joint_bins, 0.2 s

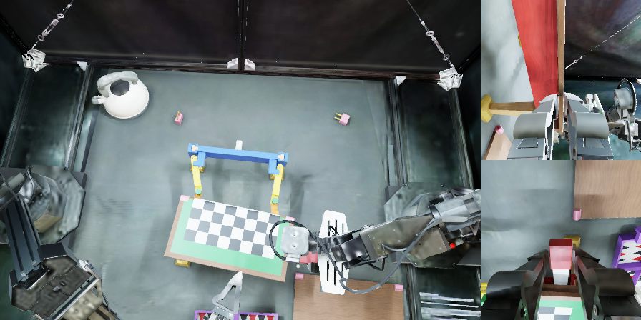R joints 20 -14 40 -6 47 30, -99 -172 116, -1 28 -96, -100 9 4, 25. L joints -41 53 -22 79 101 -33, -147 -20 134, 90 -44 -4, 4 0 100, 5. Camera -184 -12 924, 35 0 -94, 4 -100 1

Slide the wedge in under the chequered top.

129 127 128 128 129 129 0 128 128 128 128 128 128 0
